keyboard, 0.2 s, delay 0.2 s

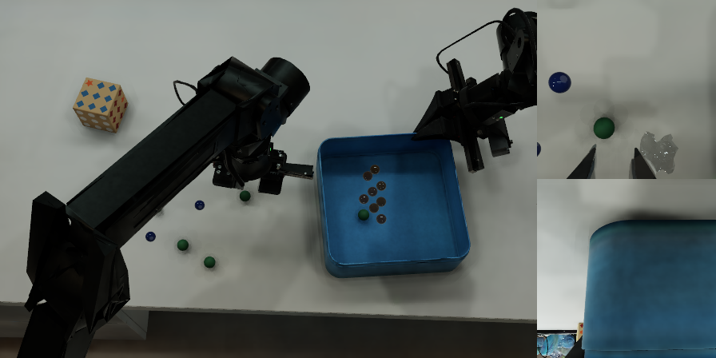R 199 817 429, -66 75 -4, 6 -1 -100, 3. L -43 826 354, -2 100 0, 98 2 -18, 22. Camera 872, -2 91 40, 100 2 0

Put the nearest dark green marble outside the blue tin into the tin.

R> x3 L> a4 f2 w1 x1
